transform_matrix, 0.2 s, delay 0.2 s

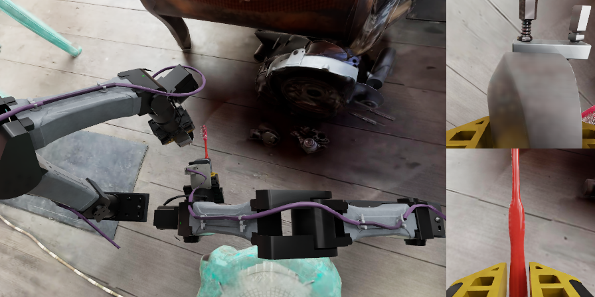R 99 101 125, 71 6 -70, 9 -100 0, 13. L 212 179 186, -6 5 -100, 52 -85 -7, 43. Camera 4 -65 844, 24 16 -96, 4 -99 -16
right matrix: 0.702 0.091 0.707 0.099 0.064 -0.996 0.064 0.101 0.710 0.001 -0.705 0.125; gripper: 0.013
left matrix: 0.854 0.517 -0.060 0.212 0.520 -0.853 0.051 0.179 -0.025 -0.075 -0.997 0.186; gripper: 0.043

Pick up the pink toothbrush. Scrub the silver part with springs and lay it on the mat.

right matrix: 0.803 0.149 0.577 0.121 0.132 -0.989 0.072 0.111 0.581 0.019 -0.814 0.071; gripper: 0.000
left matrix: 0.863 0.505 -0.010 0.224 0.505 -0.863 0.009 0.240 -0.004 -0.013 -1.000 0.189; gripper: 0.000
